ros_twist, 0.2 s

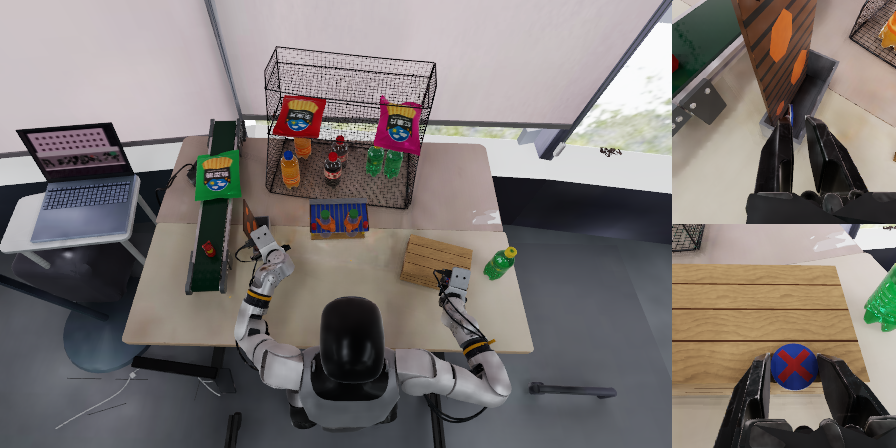R 288 -322 76, 78 -23 -58, -28 -96 0, 34. L 386 238 115, 69 42 -59, 55 -83 6, 10. Camera -146 44 1126, 51 -2 -86, -1 -100 2

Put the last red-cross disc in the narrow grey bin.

right_twist: {linear: {x: 0.009, y: 0.000, z: 0.014}, angular: {x: -0.01, y: -0.08, z: 0.00}}
right_gripper: {position: 0.000}
left_twist: {linear: {x: -0.004, y: -0.005, z: 0.000}, angular: {x: -0.03, y: -0.02, z: -0.06}}
left_gripper: {position: 0.010}
